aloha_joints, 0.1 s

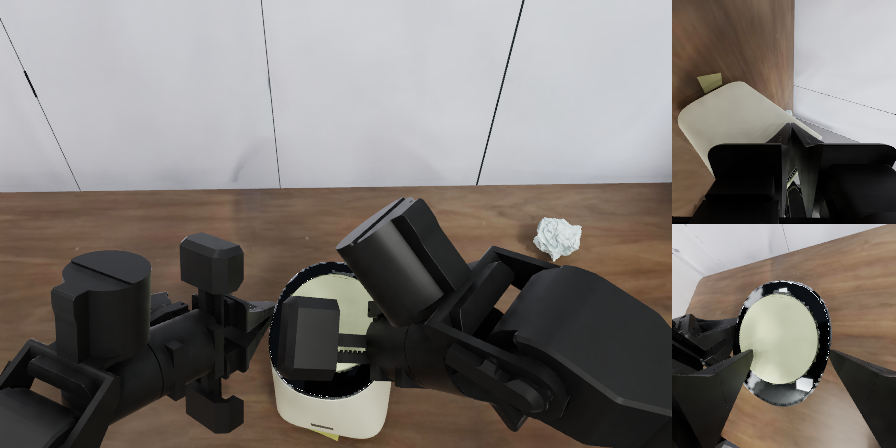R joints 40 63 63 -51 10 43, 243 -82 192, 59 27 -76, 0 -94 -33, 86. L joints -32 69 56 -12 17 -98, 304 1 178, 59 -71 -39, 44 -13 89, 0. Camera -14 -19 599, 71 -12 -69, -16 -99 0
[-0.554, 1.198, 0.980, -0.202, 0.294, -1.704, 0.00, 0.706, 1.096, 1.094, -0.884, 0.180, 0.757, 1.00]

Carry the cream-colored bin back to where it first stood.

[-0.554, 1.201, 1.028, -0.245, 0.322, -1.701, 0.00, 0.691, 1.101, 1.143, -0.909, 0.142, 0.738, 1.00]
